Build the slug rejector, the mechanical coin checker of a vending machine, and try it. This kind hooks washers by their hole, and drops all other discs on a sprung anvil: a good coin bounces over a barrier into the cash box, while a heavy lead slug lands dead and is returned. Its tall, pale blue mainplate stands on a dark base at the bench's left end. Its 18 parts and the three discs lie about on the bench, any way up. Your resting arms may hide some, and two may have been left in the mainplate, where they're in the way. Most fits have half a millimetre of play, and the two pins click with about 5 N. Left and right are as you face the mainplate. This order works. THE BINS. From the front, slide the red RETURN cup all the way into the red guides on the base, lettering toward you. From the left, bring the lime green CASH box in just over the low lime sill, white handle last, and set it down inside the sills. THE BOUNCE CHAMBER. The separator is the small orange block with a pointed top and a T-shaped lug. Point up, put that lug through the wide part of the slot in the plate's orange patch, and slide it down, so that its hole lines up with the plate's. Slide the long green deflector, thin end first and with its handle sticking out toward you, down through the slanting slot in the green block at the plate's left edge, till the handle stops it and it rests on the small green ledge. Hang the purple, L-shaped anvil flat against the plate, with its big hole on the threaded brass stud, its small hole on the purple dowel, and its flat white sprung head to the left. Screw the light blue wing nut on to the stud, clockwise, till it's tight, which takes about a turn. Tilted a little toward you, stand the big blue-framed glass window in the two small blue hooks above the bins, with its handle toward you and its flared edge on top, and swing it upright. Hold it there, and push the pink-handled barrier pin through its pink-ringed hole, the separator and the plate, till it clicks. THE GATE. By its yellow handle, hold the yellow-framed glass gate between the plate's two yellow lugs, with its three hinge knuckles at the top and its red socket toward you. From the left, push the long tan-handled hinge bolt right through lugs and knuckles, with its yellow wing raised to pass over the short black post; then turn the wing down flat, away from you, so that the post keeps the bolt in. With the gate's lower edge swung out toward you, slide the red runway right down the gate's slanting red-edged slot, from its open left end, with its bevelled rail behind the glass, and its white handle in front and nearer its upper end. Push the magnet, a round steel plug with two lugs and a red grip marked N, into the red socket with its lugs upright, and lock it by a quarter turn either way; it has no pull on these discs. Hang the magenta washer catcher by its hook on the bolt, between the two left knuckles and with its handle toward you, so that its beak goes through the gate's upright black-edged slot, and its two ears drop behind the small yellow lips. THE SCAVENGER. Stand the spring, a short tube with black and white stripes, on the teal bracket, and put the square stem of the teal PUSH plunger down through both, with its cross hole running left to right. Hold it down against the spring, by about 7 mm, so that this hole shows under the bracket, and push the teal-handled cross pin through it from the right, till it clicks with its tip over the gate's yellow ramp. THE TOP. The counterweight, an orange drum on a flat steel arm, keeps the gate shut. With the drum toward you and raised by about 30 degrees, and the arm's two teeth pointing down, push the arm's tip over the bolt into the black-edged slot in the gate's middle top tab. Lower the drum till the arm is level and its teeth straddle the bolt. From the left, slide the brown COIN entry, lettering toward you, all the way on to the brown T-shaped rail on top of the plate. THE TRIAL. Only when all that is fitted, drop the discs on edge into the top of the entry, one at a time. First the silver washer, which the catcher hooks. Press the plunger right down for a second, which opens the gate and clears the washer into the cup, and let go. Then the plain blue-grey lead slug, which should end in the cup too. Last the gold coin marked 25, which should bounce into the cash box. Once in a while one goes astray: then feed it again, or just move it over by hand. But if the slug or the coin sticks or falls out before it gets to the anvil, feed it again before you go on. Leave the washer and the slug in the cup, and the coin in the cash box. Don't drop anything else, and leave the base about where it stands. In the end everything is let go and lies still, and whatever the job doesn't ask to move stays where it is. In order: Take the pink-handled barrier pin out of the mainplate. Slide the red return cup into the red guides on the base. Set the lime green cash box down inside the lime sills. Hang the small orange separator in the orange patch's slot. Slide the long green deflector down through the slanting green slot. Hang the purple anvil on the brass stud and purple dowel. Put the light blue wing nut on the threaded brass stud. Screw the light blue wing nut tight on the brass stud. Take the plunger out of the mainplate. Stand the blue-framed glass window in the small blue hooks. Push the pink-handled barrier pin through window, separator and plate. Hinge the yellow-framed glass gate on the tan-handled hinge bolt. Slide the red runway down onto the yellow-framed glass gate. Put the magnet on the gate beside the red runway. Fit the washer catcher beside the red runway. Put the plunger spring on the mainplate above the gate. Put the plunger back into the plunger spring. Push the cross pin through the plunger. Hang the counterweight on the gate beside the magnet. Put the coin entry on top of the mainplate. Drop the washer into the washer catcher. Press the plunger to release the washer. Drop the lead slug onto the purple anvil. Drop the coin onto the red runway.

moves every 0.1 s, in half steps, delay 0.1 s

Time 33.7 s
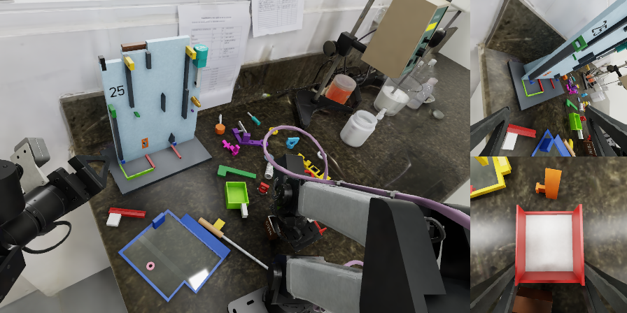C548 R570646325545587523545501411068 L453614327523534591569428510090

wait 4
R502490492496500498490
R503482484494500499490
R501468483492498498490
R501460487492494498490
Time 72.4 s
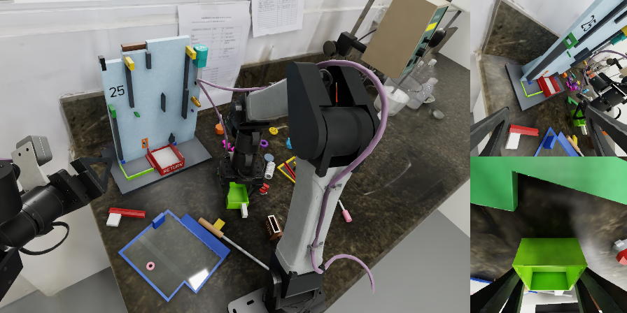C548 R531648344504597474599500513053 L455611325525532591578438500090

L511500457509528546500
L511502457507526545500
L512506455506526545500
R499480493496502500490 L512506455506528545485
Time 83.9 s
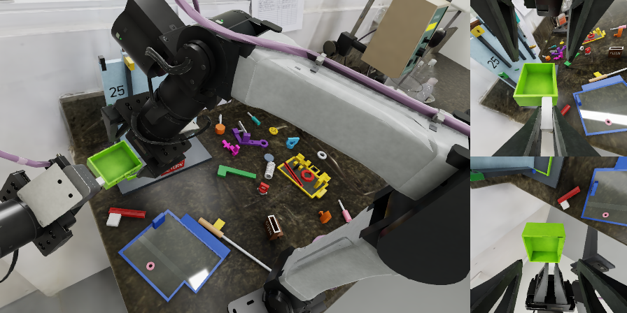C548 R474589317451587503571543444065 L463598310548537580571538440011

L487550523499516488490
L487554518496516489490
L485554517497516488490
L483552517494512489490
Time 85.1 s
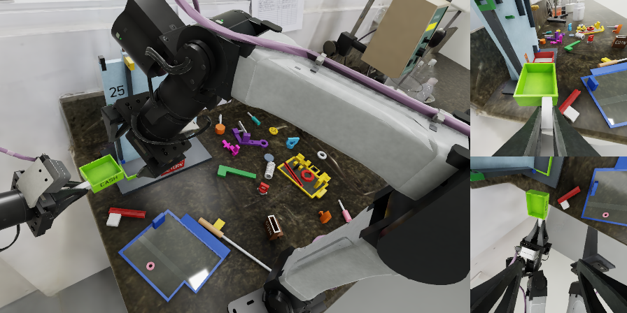C548 R474589317450587503571543444065 L449625323562539568570511429011

L477566525486510482490
L481566522488508483490
L493550510489508486490
L503540508492508489490
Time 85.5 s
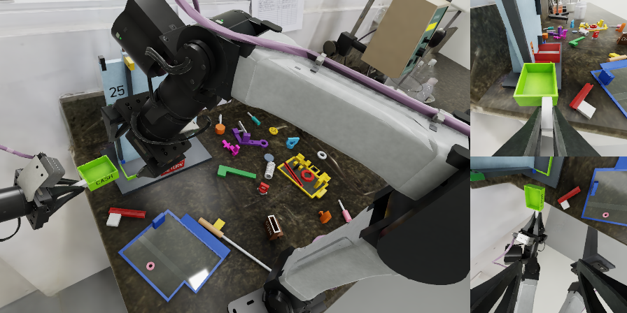C548 R474589317450587504571543444065 L443634330565539565569504428011

L505532509493506490490
L507532508491504491490
L509532504491504491490
L511528501493504492490
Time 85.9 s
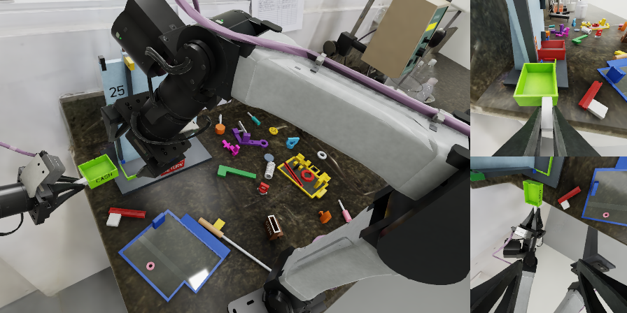C548 R474589317450587504571543444065 L441637333566538564569503427011

L511528501493504492490
L513528500491504491490
L515530501491504491490
L515530501491504491490
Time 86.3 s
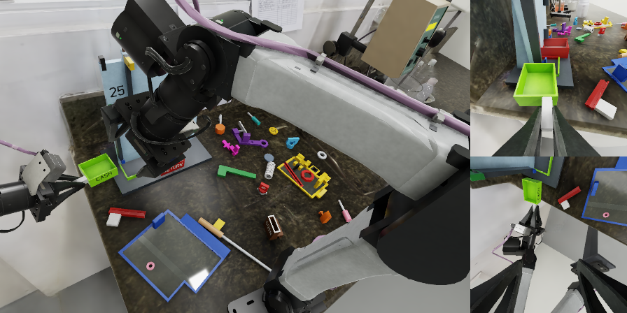C548 R474589317450587504571543444065 L440638335566538565569504428011

L518528495491504491490
L519524491491504491490
L520520490491504491490
L519520489491504491490
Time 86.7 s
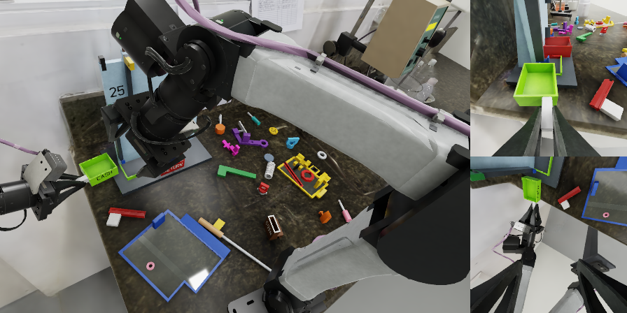C548 R474589317450587504571543444065 L440639336566538565569504427011

L519520487491504491490
L519520487491504491490
L517516488492504494490
L511510490494502495490
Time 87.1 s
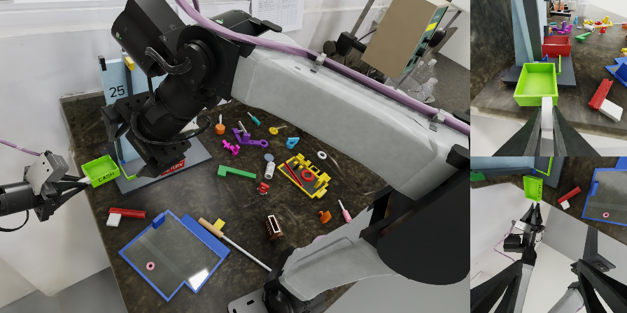C548 R474589317450587504571543444065 L442641336568538563568501427011

L507506490495500496490
L504506491
L504506491
L503506493
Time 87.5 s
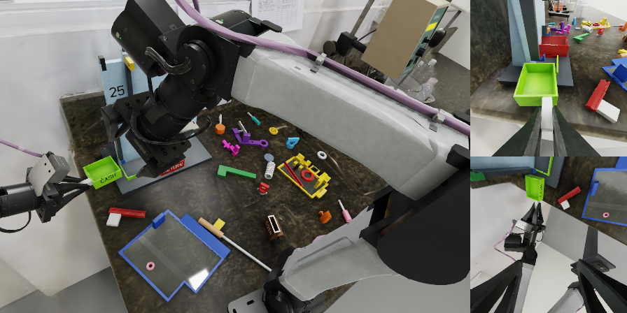C548 R474589317450587504571543444065 L442641335568538563568499427011

L502504496
hold
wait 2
L506500507
L510502516
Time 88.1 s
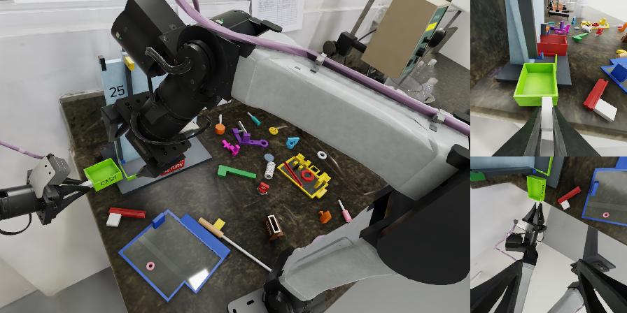C548 R474589317450587504571543444065 L443642335569538562568497426011

L510500516
L504500515
L498498514
L495500515503498504490
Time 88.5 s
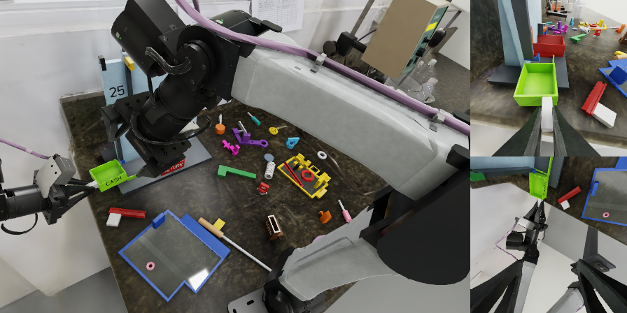C548 R474589317450587504571543444065 L445642335570538561567495426011

L495502515505498504490
L495504515506498507490
L496504514506498507490
L499502513506498507490
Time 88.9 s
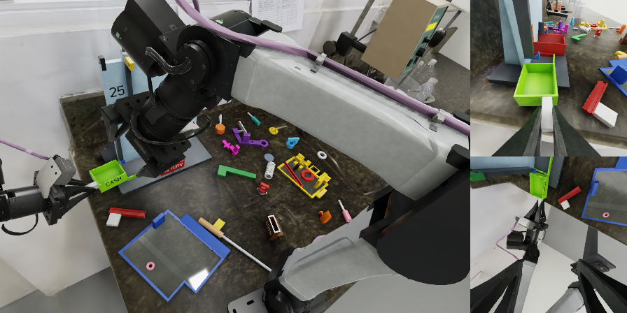C548 R474589317450587504571543444065 L445643335570538561567495426012

L502504510506498507490
L503502508504498506490
L506502507504498506490
L507502508502500505490
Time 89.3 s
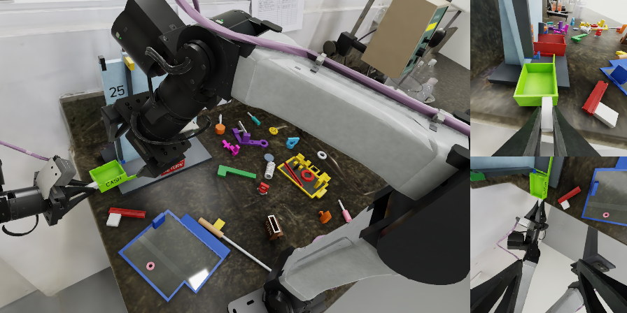C548 R474589317450587504571543444065 L445643335569537562568496426012

L510500507502500505490
L509500509502500505490
L511498510502500505490
L511498510502500505490
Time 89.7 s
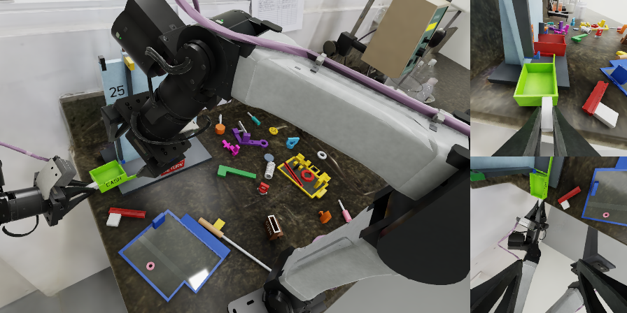C548 R474589317450587504571543444065 L445643335569537562568495427012

L511498510504500506490
L510498511504502506490
L510498511503502508490
L510498511503502508490
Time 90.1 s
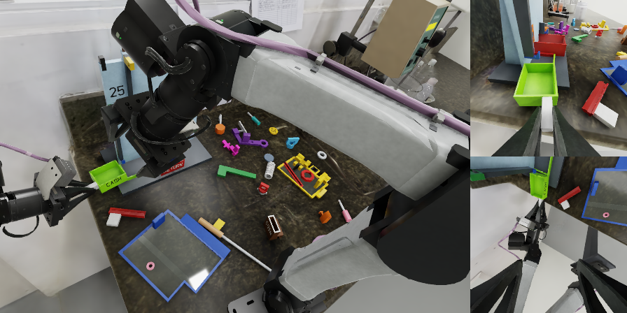C548 R474589317450587504571543444065 L445643335569537562568495427012

L510498511504502506490
L510498511504502506490
L510498511503502508490
L501496503503502508490
L494494495504502506490
L488490501502502505490
L482486509502500505490
L489486515
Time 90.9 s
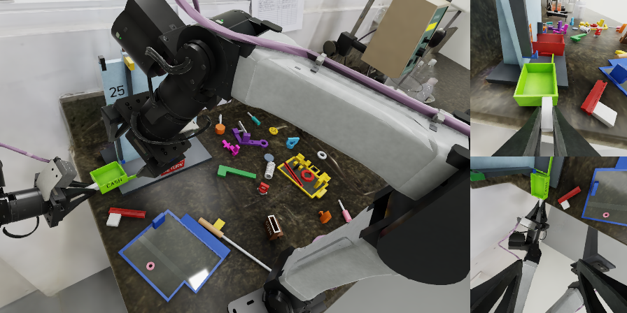C548 R474589317450587504571543444065 L446643335570537561567495426012

L492488516
L496488518504498506490
L495490520504498506490
L493492519504498506490
L495494520504498506490
L495496520504498506490
L495500520504498506490
L497500516504498506490
L499500515504498506490
L500500513504498506490
L503502512504498506490
L506500511504498506490
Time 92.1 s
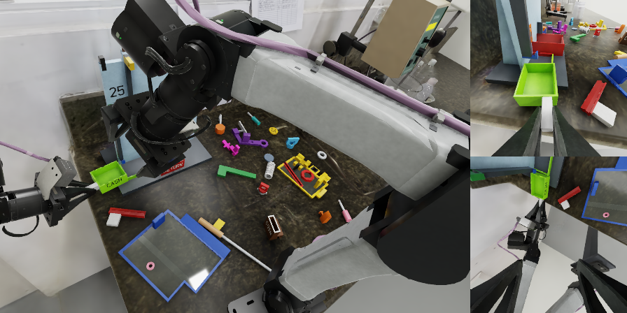C548 R474589317450587504571543444065 L446643335570537561567495426012

L507498512504498506490
L507498512504498506490
L508498515503498508490
L508498515503500508490
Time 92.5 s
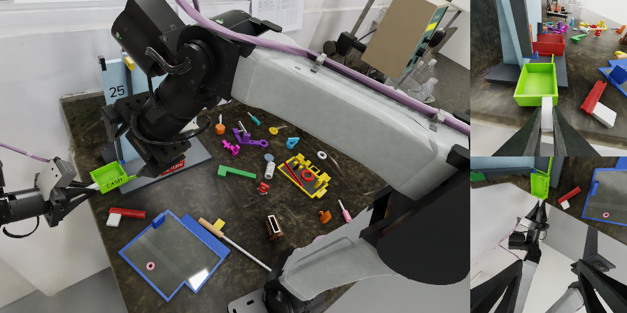C548 R474589317450587504571543444065 L446643334570537562568495426012

L508498515503500508490
L508498515503500508490
L508498515503500508490
L508498515503500508490
L508498515503500508490
L508498515503500508490
L508498515503500508490
L500494504503500508490
L494492493503500508490
L488490503503500508490
L481486511501500507490
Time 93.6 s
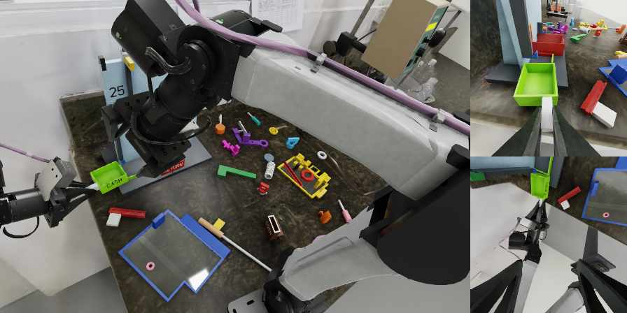C548 R474589317450587504571543444065 L446644334570537562567496426012

L481486513
L489486515
L492488516502498505490
L494488517504496506490
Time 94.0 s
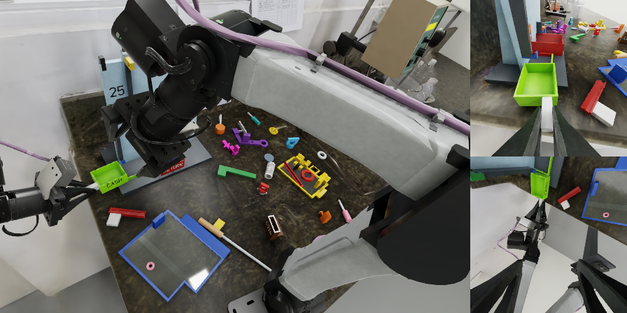C548 R474589317450587504571543444065 L446643335570537560566495425012

L493490519504496506490
L493492519504496506490
L495494520504496506490
L495496520504496506490
L495500520504496506490
L497500516504496506490
L498502514504496506490
L500502513504496506490
L503502512504496506490
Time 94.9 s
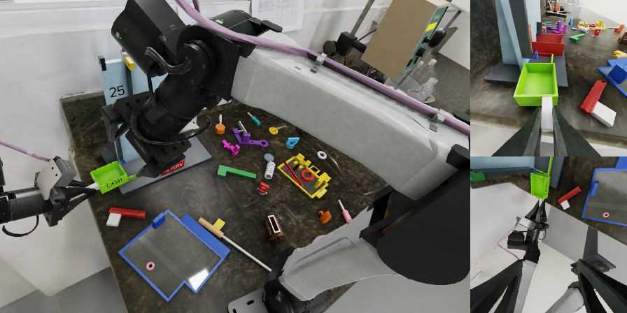C548 R474589317450587504571543444065 L446643335570537561567495426012

L506500511504498506490
L507498512503498508490
L507498514503498508490
L508498515503498508490
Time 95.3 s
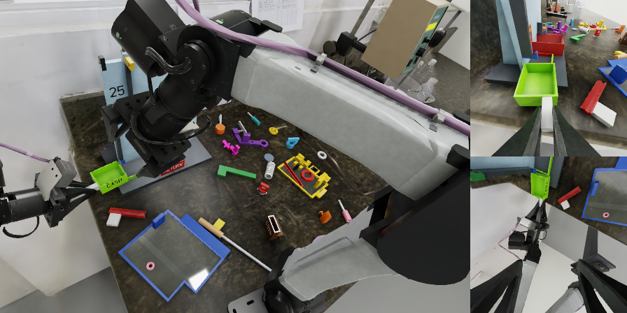C548 R474589317450587504571543444065 L446643334570537561567495426012

L508498515503498508490
L508498515503498508490
L507498514503498508490
L508498515501500507490
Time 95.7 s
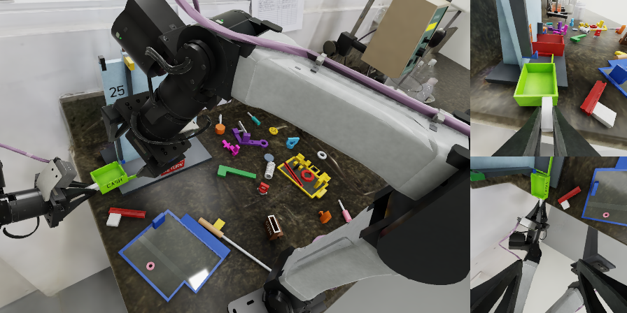C548 R474589317450587504571543444065 L446643334570536562568495426012

L508496517503500508490
L508498517501500507490
L508498517501500507490
L508498515503500508490
L500494504503500508490
L494492493503500508490
L486490502501500507490
L479486512501500507490
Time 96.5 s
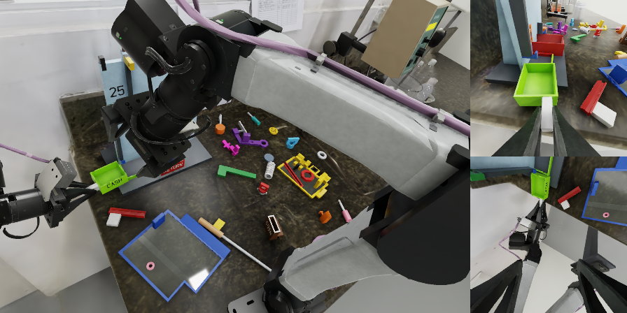C548 R474589317450587504571543444065 L446644334570536562567496426012

L480484515
L486486516502498505490
L492488516504498506490
L494490517504498506490
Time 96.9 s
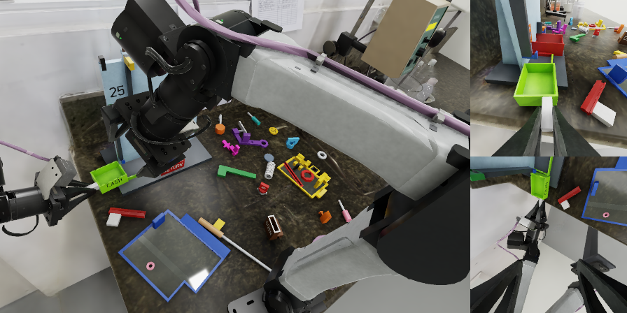C548 R474589317450587504571543444065 L446643335571537560566495425012

L495490520504496506490
L493492519504496506490
L493494519504496506490
L493496519504496506490
L493500519506496507490
L497500516506496507490
L498502514504496506490
L500502513504496506490
L503500512503498508490
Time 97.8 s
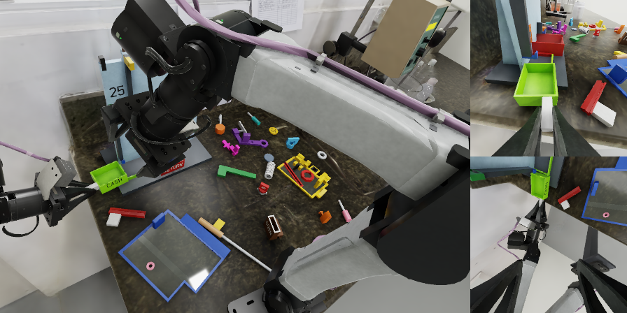C548 R474589317450587504571543444065 L446643335570537561567495426012

L506500511503498508490
L506498511503498508490
L507498512503498508490
L508498515503498508490
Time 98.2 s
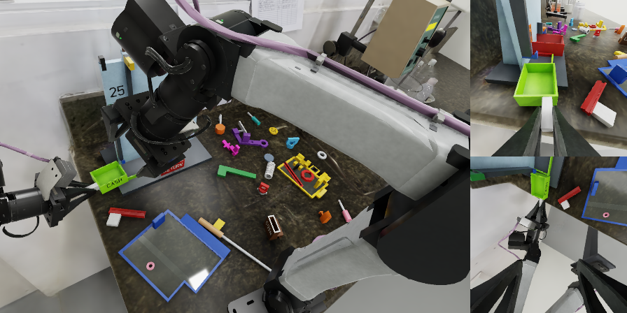C548 R474589317450587504571543444065 L446643334570536561567495426012

L508498515503498508490
L507498514503498508490
L507498514503498508490
L507498514503498508490
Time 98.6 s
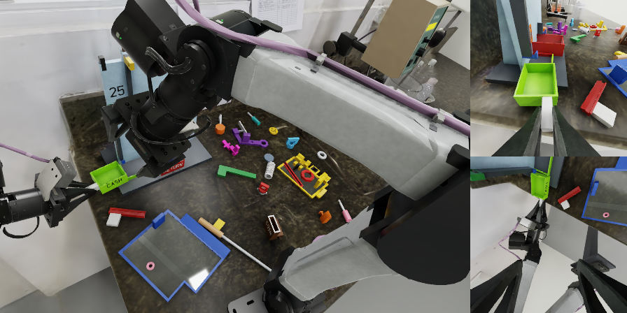C548 R474589317450587504571543444065 L446643334570536562567495426012

L508498515503500508490
L506498516503500508490
L506498516503500508490
L506496516503500508490
L500494504503500508490
L494492493503500508490
L486490502501500507490
